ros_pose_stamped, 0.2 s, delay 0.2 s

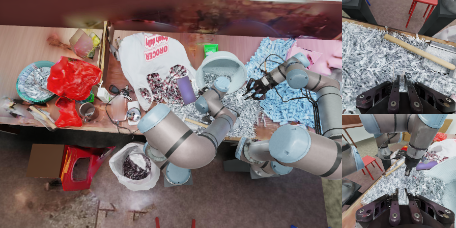R 362 -160 163, -23 60 -76, 93 36 0, 20. L 344 23 28, -10 5 -99, -5 100 5, 14. Camera 10 283 1208, 27 -2 -96, -9 -100 0
right_pose: {position: {x: 0.3622, y: -0.1600, z: 0.1633}, orientation: {x: -0.531, y: -0.775, z: -0.195, w: 0.283}}
right_gripper: {position: 0.0202}
left_pose: {position: {x: 0.3440, y: 0.0235, z: 0.0277}, orientation: {x: 0.026, y: -0.998, z: -0.024, w: 0.050}}
left_gripper: {position: 0.0139}

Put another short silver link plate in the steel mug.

right_pose: {position: {x: 0.3624, y: -0.1602, z: 0.1634}, orientation: {x: -0.531, y: -0.775, z: -0.195, w: 0.284}}
right_gripper: {position: 0.0199}
left_pose: {position: {x: 0.3433, y: 0.0237, z: 0.0245}, orientation: {x: 0.026, y: -0.998, z: -0.017, w: 0.052}}
left_gripper: {position: 0.0142}
